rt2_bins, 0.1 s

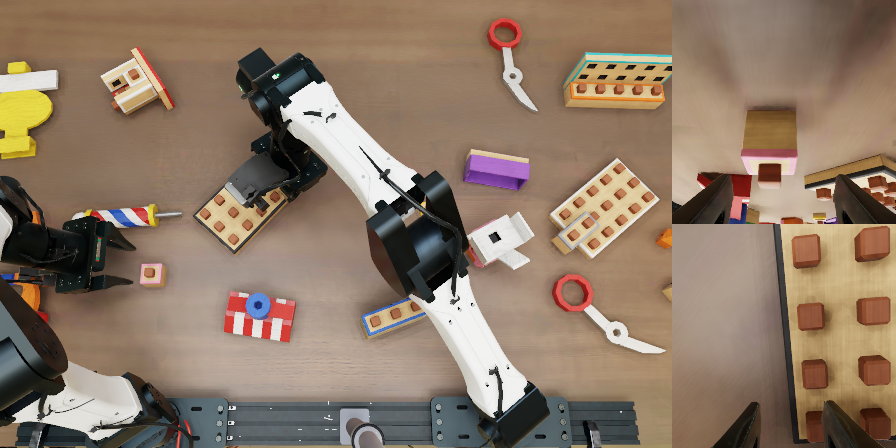R 350 71 53, -22 15 -97, 73 68 -6, 33. L 226 306 58, 2 -52 -85, 100 2 1, 50. Camera 32 -2 896, 29 -1 -96, 0 -100 1

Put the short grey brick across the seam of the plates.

0 133 118 128 127 127 119 166 128 129 134 128 128 128 117
